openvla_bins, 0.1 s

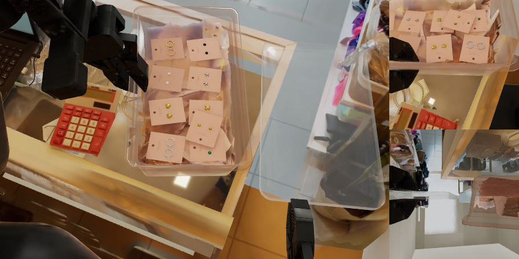R 164 126 626, 9 -86 49, 2 -49 -87, 12. L -98 -81 681, 34 41 85, -94 17 30, 12. Camera 731, 1 -43 -90

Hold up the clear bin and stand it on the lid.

128 128 128 128 128 128 0 129 122 119 127 126 125 0
